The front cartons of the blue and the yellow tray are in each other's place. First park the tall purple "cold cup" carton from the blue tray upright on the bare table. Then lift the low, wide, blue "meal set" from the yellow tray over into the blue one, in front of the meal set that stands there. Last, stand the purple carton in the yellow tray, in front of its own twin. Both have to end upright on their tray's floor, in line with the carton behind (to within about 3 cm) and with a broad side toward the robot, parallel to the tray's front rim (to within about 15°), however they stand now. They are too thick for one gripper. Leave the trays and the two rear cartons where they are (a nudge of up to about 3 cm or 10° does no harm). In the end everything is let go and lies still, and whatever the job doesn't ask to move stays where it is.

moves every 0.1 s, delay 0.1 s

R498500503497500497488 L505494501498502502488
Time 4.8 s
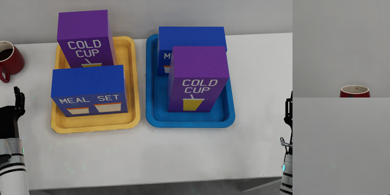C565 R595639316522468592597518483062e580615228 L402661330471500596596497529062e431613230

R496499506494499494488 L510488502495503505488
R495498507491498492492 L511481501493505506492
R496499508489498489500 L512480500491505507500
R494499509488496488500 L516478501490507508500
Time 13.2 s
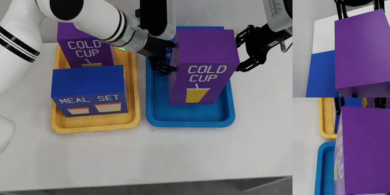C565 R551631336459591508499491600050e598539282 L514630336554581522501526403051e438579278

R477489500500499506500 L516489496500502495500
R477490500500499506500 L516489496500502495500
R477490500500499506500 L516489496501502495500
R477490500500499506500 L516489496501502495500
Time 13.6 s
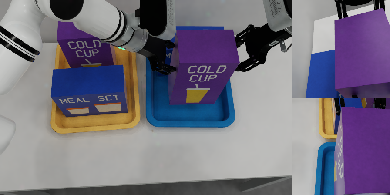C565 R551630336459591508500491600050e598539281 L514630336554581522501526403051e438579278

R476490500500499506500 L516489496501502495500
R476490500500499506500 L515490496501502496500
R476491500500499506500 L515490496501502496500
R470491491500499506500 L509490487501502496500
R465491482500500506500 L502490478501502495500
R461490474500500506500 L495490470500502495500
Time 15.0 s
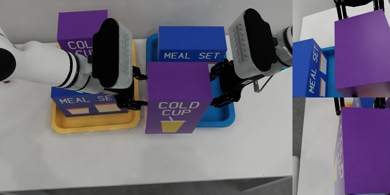C565 R533630313458590507499492600050e600528276 L496630313554581523501526404051e417589263

R460491483502499504500 L483493475500501496500e473499477
R457491484502499504500 L481494476500501496500e472497475
R457492486502499504500 L481495477500501497500
R455491488503499504500 L480494479500501497500
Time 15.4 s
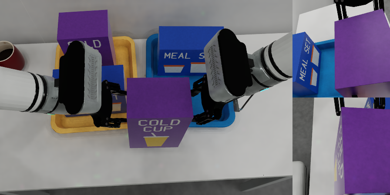C565 R522630304458590507499492600050e594523277 L485629304555580523502526404051e407589253

R453491489503499504500 L479494480500501496500
R452490490503498505500 L478496481499500497500
R450490492502498505500 L478496483499500497500
R448490494502498505500 L477495485500501497500
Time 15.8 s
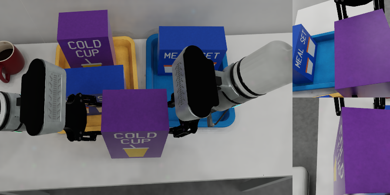C565 R510630298458590507499491600050e582519280 L473629297555580523502527404051e400588242

R453490496502498506500 L482495488499501496500
R453491496502498506500 L482496488499501496500
R449491496502499506500 L479496488499501496500e487489475
R459490497502499506500 L489497490499500497500e491491484
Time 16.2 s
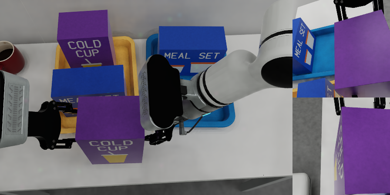C565 R498630294458590507498492600050e570517281 L461629294555580524502527404051e395586232

R463495499502498506500 L494502492499500497500
R462502499502499505500 L494506493500502496500
R464507499502499506500 L497513493499501496500
R471509499502498506500 L505514493499501495500
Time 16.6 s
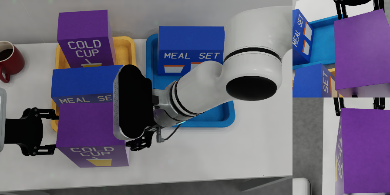C565 R490634292458590507498491600050e559517282 L453633292554581524502527404051e393585225

R476506501501499506500 L510512495499501495500
R476502502501499506500 L511509496499501496500
R478500502502499506500 L513506497500501496500
R479498502502499507500 L514504497500502496500
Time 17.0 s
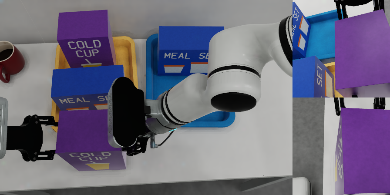C565 R488640292459591507498491600050e552520282 L451640291554581524503526404051e395588222

R478496502501499507500e495504501 L514502497500502496500
R478493502501499507500 L514500497500501496500
R479493502501499507500 L515499497500501496500
R479494502502499507500 L515500497500502495500
